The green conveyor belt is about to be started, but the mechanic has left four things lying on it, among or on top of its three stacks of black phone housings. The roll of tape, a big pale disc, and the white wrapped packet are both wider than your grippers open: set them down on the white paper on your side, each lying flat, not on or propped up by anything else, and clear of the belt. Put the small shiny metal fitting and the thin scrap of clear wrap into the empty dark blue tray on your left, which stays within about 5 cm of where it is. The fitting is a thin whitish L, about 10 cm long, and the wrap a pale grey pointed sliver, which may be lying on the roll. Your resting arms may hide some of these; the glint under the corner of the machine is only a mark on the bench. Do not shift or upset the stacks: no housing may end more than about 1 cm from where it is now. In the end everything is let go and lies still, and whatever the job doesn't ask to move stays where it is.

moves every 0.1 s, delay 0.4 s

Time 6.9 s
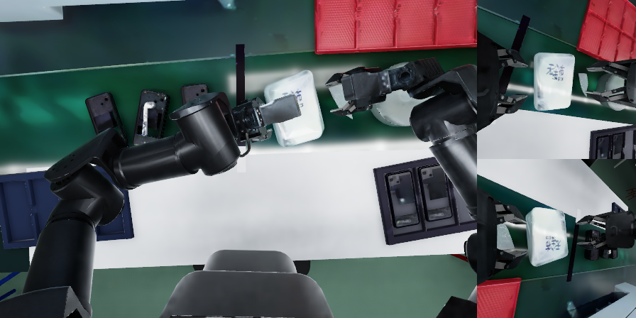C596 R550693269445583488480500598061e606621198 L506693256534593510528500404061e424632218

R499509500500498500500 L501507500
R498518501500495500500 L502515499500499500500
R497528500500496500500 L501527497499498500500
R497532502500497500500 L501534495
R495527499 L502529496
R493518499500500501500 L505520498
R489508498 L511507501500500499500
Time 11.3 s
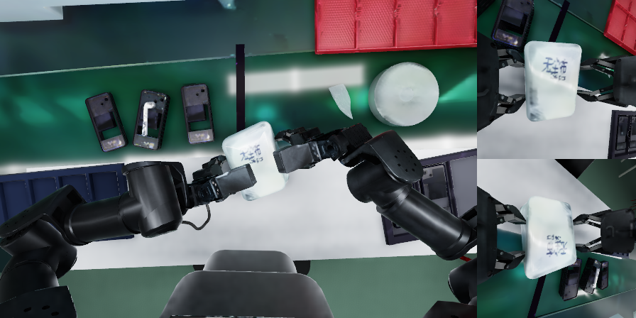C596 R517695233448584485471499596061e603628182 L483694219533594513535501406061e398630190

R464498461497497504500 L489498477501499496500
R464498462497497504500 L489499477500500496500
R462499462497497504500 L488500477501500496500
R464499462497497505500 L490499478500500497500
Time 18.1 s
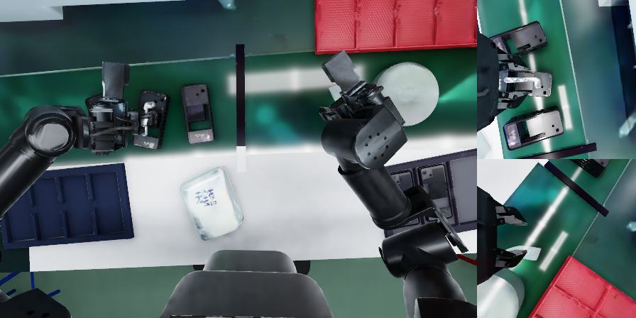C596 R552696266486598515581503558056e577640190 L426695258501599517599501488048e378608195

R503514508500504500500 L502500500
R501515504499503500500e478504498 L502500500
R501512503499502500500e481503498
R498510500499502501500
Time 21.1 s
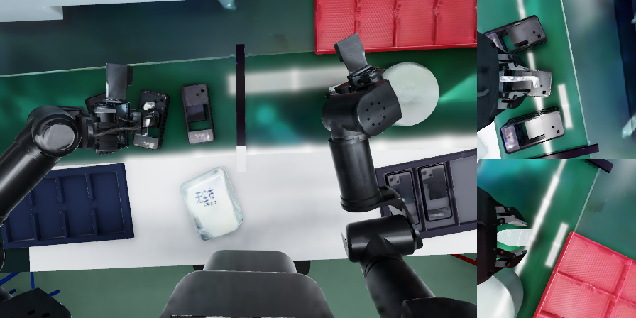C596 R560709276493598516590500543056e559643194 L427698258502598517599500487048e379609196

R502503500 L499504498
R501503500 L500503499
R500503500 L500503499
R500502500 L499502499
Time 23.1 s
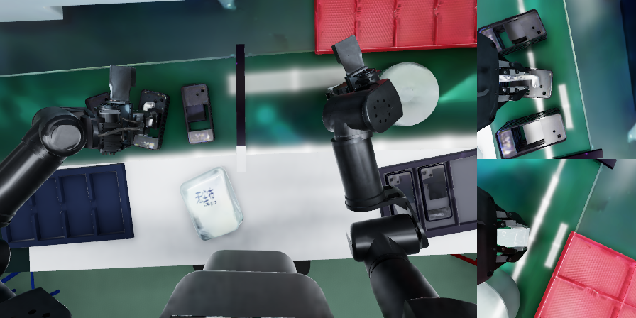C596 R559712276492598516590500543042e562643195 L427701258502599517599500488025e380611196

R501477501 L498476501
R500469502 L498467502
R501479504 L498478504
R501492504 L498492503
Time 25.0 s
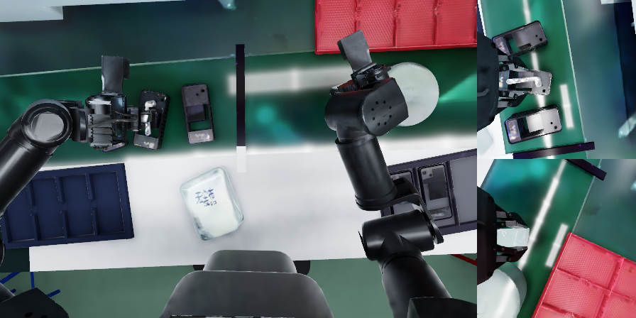C596 R559703275492598515590501543041e567641196 L428693259502599512600499490045e380609198

L502506505497499500500
L501505506498499500500
L502506505498498500500
L502506505497498500500
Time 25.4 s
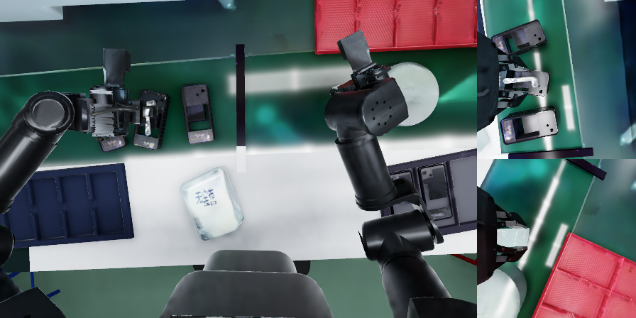C596 R560703275492598515590501543041e567641196 L428694262501600508600500493046e383611201

L501506503
L501507502
L501508500
L501508499
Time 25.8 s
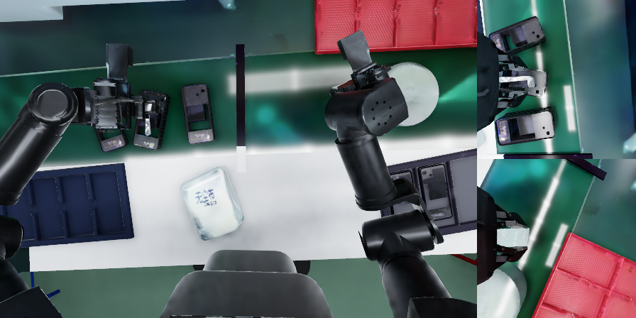C596 R560703275492598515590501543041e567641196 L428696263501600505600500495046e385613204

L501507499
L501508498
L501509498
L501507498
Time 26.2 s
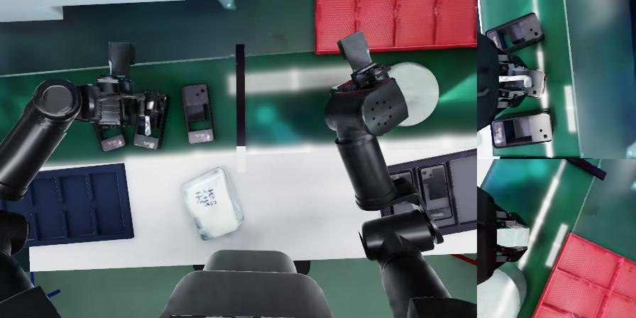C596 R559703275492598515590501543041e567641196 L428699264500600504600500496046e387614206

L501505499
L501504499
L501504499
L501504499
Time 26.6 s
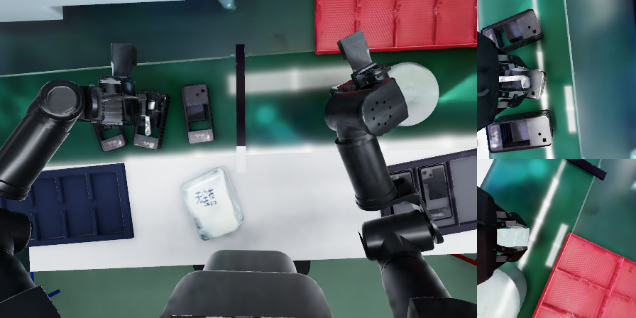C596 R559703275492598515590501543041e567641196 L428701264500600504600500496046e388615206

L501504499
L501504499
L500500500
hold
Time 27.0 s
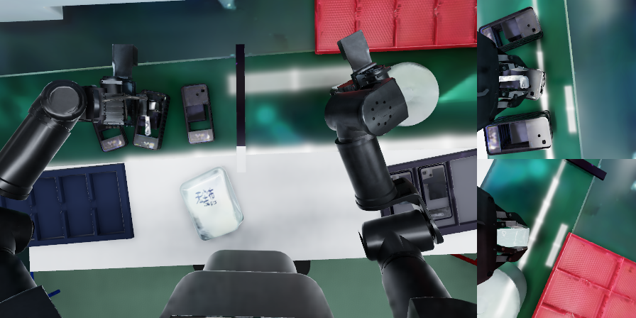C596 R559703275492598515590501543041e567641196 L428702264500600504600500496046e388616206

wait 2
L500499500500500500494
L500497500500500500494
L500498500500500500470
L499499500500500500473
L500499500500500500482
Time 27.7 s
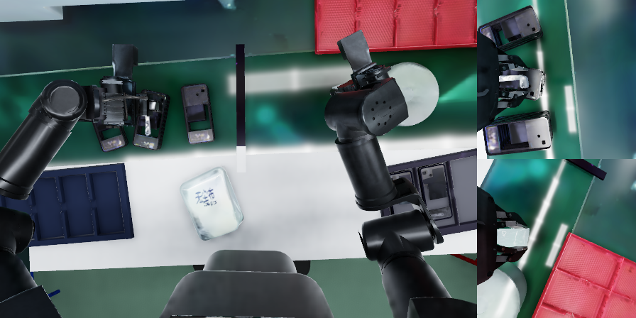C596 R559703275492598515590501543041e567641196 L428703264500600504600500496045e388616206

L501500500500500500486
L500500500500500500486
L500500500500500500486
L500494500
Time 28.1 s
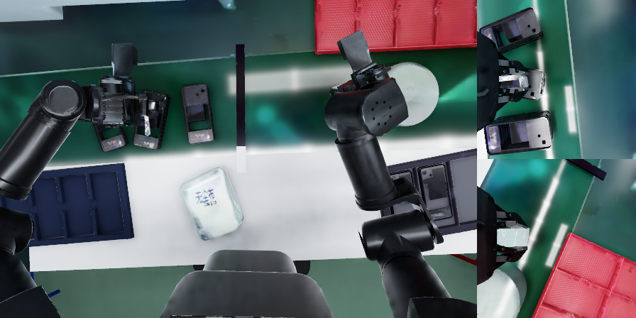C596 R559703275492598515590501543041e567641196 L428702264500600503600500496029e388615206

L500488500
L499478501
L499470502
L498480503
L498493503
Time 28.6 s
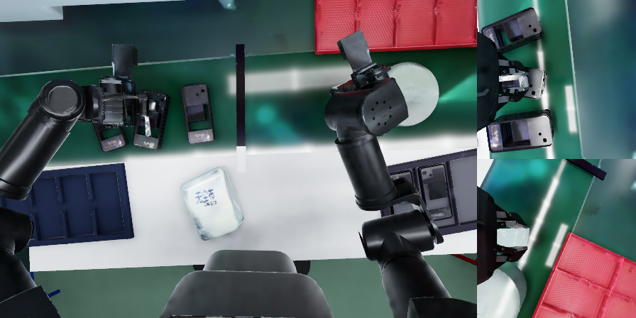C596 R559703275492598515590501543041e567641196 L429701264501600503600500496029e388615206

hold
hold
R492499495 L493496493
R485497491 L488494486
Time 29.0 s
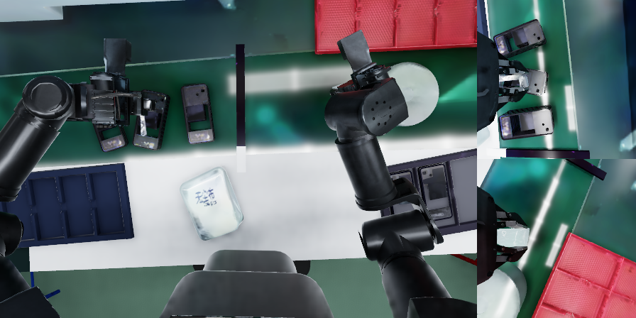C596 R559703275492598515590501543041e567641196 L429693264501600503600500496029e385612205

R478498487500496500490 L480496478
R477499486500493500490 L476498474
R477500485499492500490 L472499472
R487500490499495500490e492503492 L483499482
R490501492500493500490e493503490 L483501481
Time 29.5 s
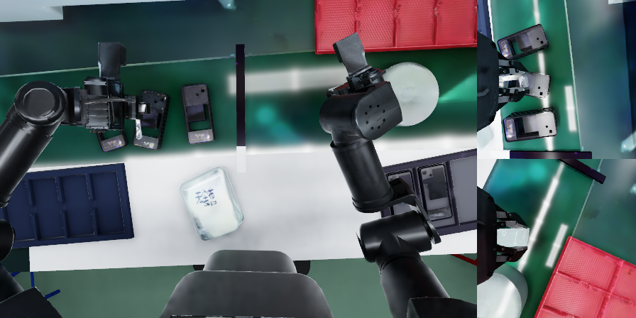C596 R556702273492598516590500543041e566642195 L425691261501600504600499496029e382609202

R486504489499490500490 L480502477
R484503488499488500490 L471503471
R489501492500491500490 L481502479
R490501492500491499490 L481502479
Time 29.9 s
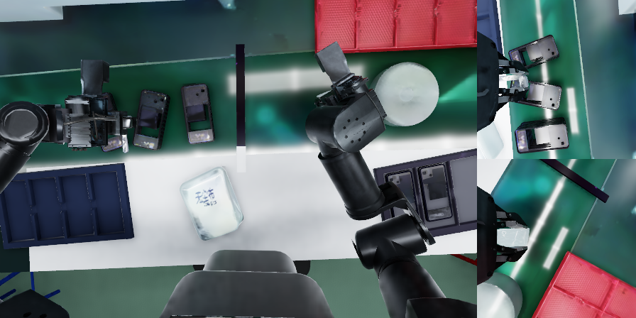C596 R549702270491598515586500551041e565643192 L417691253501600504600499496029e375602195

R487502490500489499490e499501491 L478503477
R485502489500488500490e498502489 L471503471
R488503490499492501490 L481502478
R489502491499492500490 L481503477
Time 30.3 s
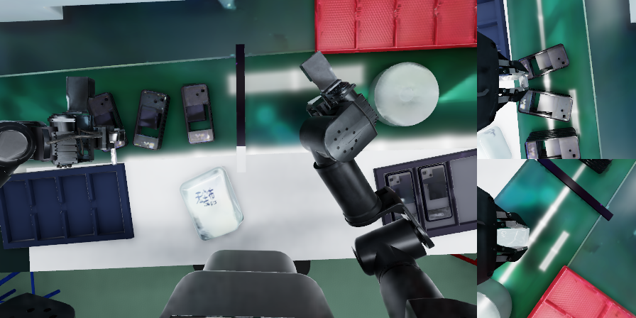C596 R543702266488598513578501562041e565643189 L408691245501600504600499496029e370593189

R486501490500489499490 L478503475
R485502489500487499490 L471503469
R490502491499491500490 L481502477
R491502491499492500490 L481503477
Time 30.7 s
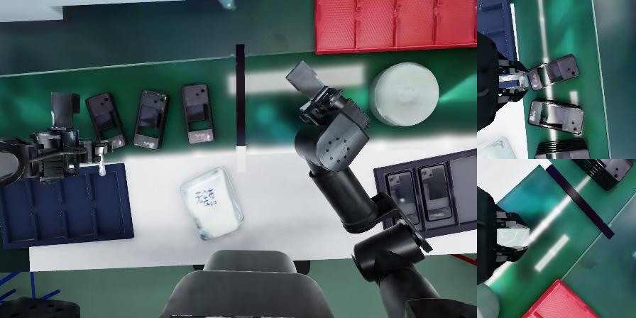C596 R538703263487598512569501573040e565644186 L399692237501600504600499496029e367581186

R487501491500489500490 L478503475
R484502488500487500490 L472503468
R490502491500492499490 L481502477
R490502491499492499490 L481502477
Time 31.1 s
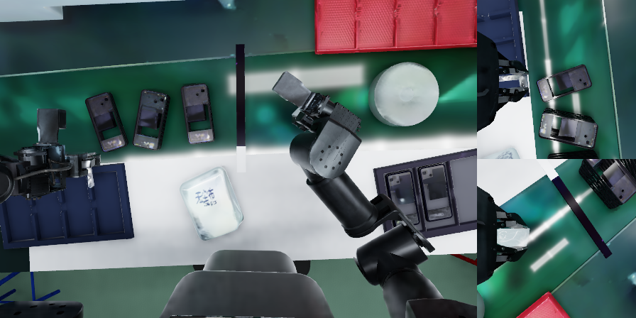C596 R532703260485598510558500582040e566644185 L391693229501600504600499496029e366570186

R487501490499489500490 L477502476
R486501490500487500490 L471503469
R491501493500492500490e510498506 L480502478
R488502491500490499490e510497508 L481509479
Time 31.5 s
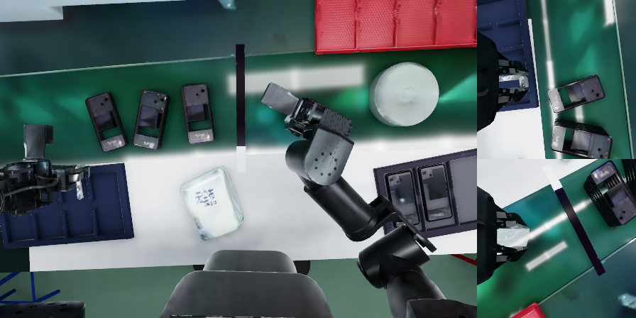C596 R527704257484598508546500589040e568643184 L382693220501600504600499496029e366563186

R484500492501485499490 L479516479
R485500491501487499490 L482516478500500501490
R488503491500490499490 L492519487
R488506492500491500490 L498523494
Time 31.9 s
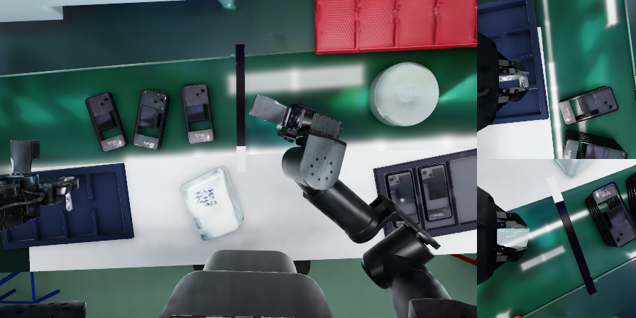C596 R521704253483598505533501595040e570643185 L373695212501600504600500496029e367559186

R489507492500492500500 L500523497
R492505494500495499500 L499516499
R500500500500500500500 L500500500
R500500500500500500500 L500500500
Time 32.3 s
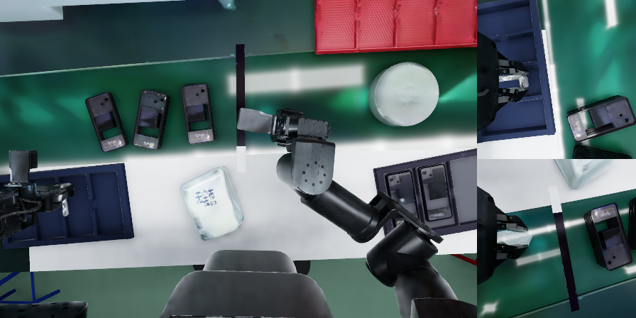C596 R515705250483598503516500599031e571643186 L368701207500600505600500495029e366563185

L499501500
R500502498 L500503500
hold
hold
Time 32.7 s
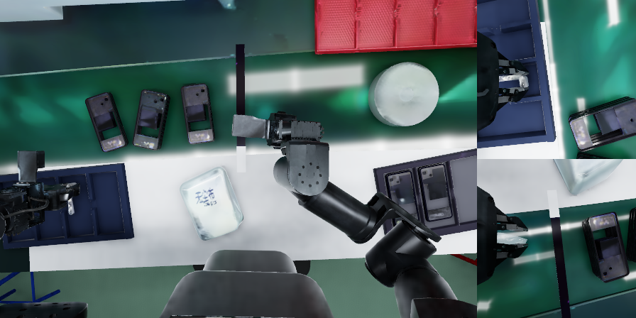C596 R512706249482598502511500599029e570643186 L368706206500600504600500495029e366568184

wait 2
R504493501500500500505 L500503499
R507487503500500500505 L500506498
R515478506500500500514 L500508498
R522473509501499500511 L500507498499499500490
R520477510501500500507 L501505498
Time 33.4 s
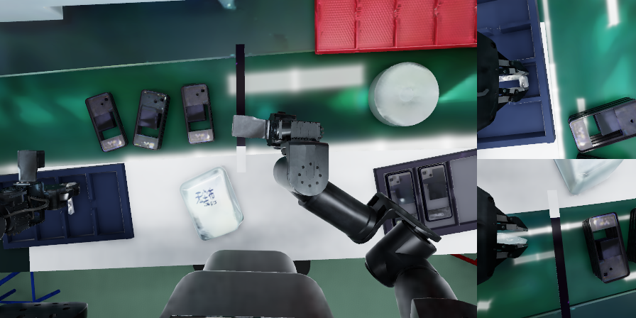C596 R513706248483598502511500599029e571642186 L368706207500600504600500495029e366569184

R525485511501499499510 L500503500500500500514
R532491511501498499508e529488507 L500501500500500500513
R536493512501499499506e532486507 L500500500500500500510
R537495514501498499507
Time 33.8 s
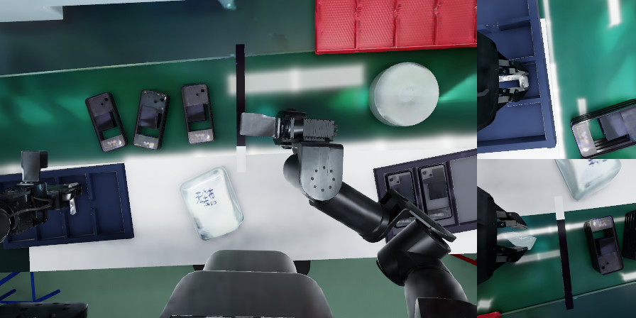C596 R518698249482598501510501600042e577641188 L368709206500600504600500496029e366571183

R537497513501498499506
R540499513501498498500
R526500507
R527500508500499499507
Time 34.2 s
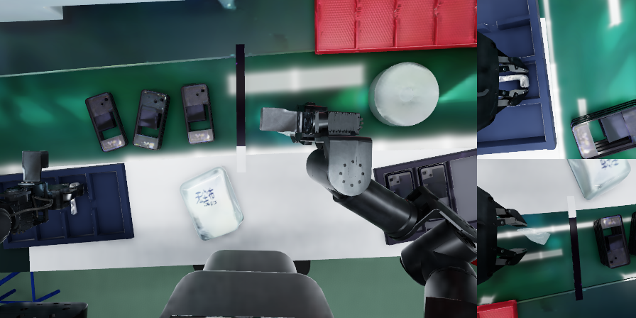C596 R529695252483598501507501600052e587637189 L367709206500600504600501496040e366572183

R531501508499498500507
R541501512500499499500
R527500508
R527500507501499498506 L500497500
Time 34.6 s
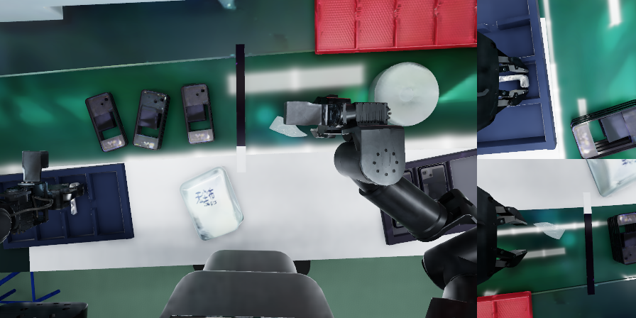C596 R542695256483599500503500600058e596632188 L368709206500600504600501496040e366572183

R531501508500498499506 L500494501
R541501511500498498500 L499492501
R528500508 L499495500
R527500507500499499506 L499491500
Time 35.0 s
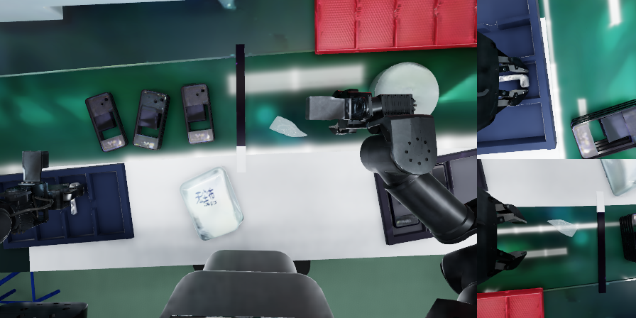C596 R553695259484599500501500600063e602628187 L368709206500600504600500496040e366572183

R531500508500498500506 L499486499
R541500512501499498500 L498482500
R527500508 L499488500
R526500507500499499506 L500488501500500500506
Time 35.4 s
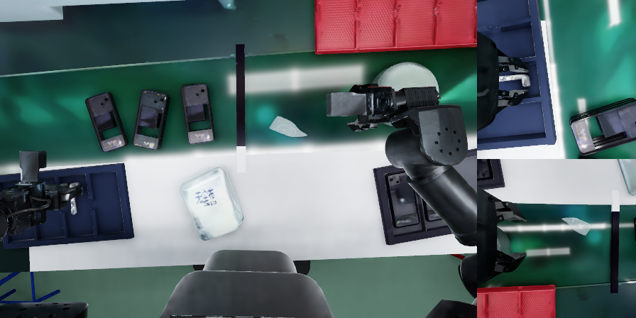C596 R564696261485599500497500600069e607623187 L368707206500600504600500496040e366569184

R531500508500497500506 L500485500500500499506
R541499512500498499505 L499482501501500500505
R527498510 L498488501
R526498510501500499506 L499492500
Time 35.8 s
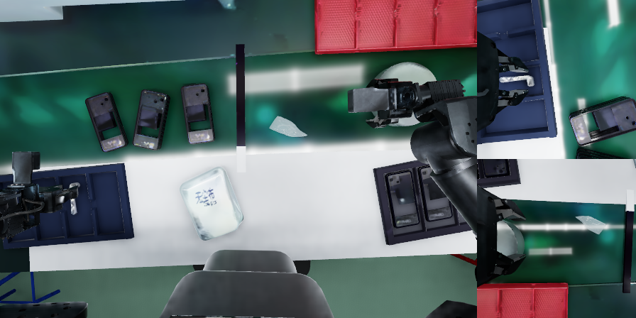C596 R575696264486599500495500600075e611619187 L368701205500600503600500496041e366563185

R530499510501498499506 L499493501
R540499512500498498500 L499492501
R526498510 L500495501
R526498510501499499506 L499498501
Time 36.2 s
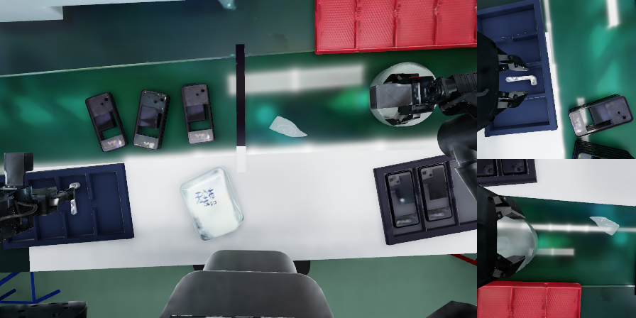C596 R587697267486599499491500600081e614615188 L368696206500600504600500496046e367558185

R530499511501498500506
R539499512500499499505
R525498509
R521498508501499499505
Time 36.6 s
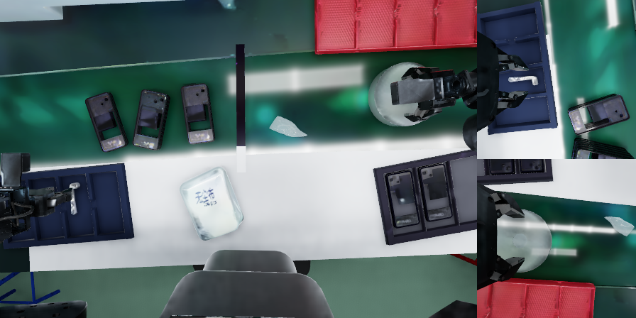C596 R598697269487599498488500599086e615613190 L368694206500600504600500496046e367556186

R520499507500498500505
R523499508
R518498508500500500500
R513499506501499500500
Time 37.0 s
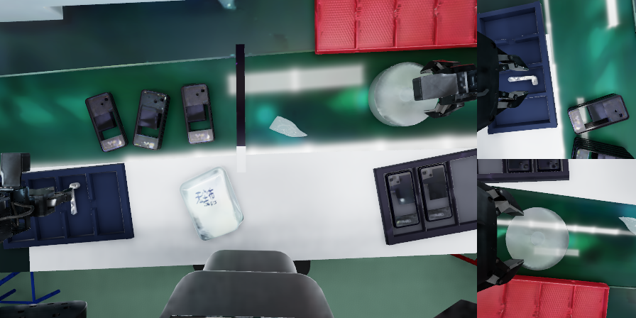C596 R610697272488599498486500599092e616611194 L368694206500600504600500496046e367556186

R510499505
R507499504
R506499504
R506499504500499500500
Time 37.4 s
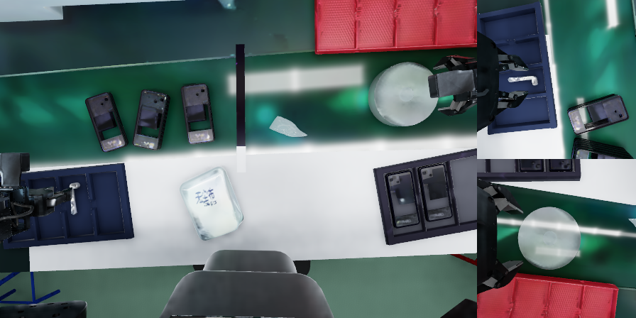C596 R618697274488599498484500599096e615610197 L368694206500600504600500496046e367556186

R507500503
R506499504
R504499503
R501499502
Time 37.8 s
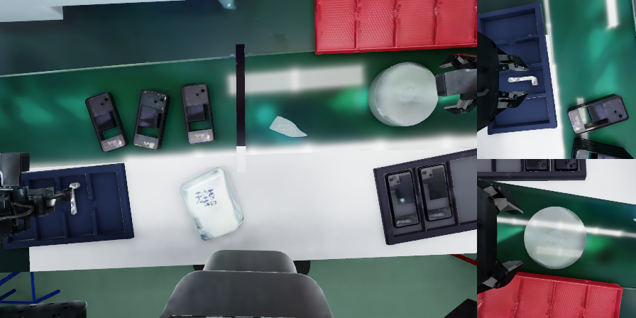C596 R621697275488599498483500599096e615610199 L368694206500600504600500496046e367556186

hold
hold
hold
hold
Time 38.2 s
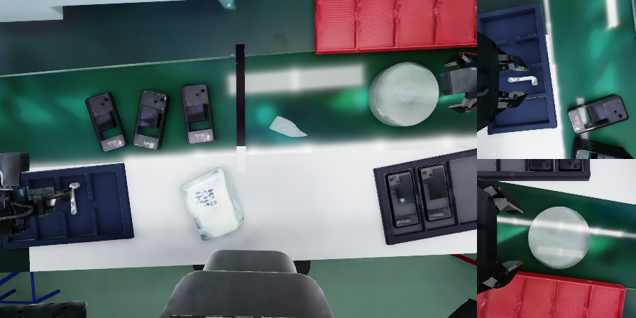C596 R623697275488599498483500598096e614610201 L368694206500600504600500496046e367556186

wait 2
R498508500 L507500502500503500500
R497516500 L514500504500505500500
R497523499 L527500509500509499500
R497526499 L535500512500512499500
R497524499 L535500512500511498500
R495516499 L535500512500511498500
R495510500 L536500513501512499500
